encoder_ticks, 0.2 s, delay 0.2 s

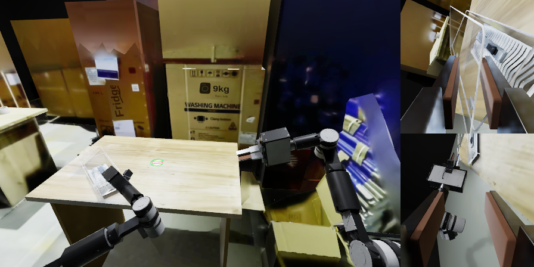R joints 156 -87 -86 -53 72 99 9, 708 -144 225, 8 95 -30, 30 -31 -90, 28. L joints -122 -93 151 -87 54 107 -13, 738 357 113, 74 64 -21, 12 -43 -89, 15. Torso joints 487. Base. Camera 121 -2 601, 90 1 -44, 0 -100 -1
3827,1058,1069,1445,2870,3176,2148,28,655,994,3762,1062,2661,3270,1903,15,487,0,0,2048

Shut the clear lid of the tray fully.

3827,1058,1069,1445,2870,3176,2148,28,673,972,3750,1087,2689,3254,1991,14,487,0,0,2048
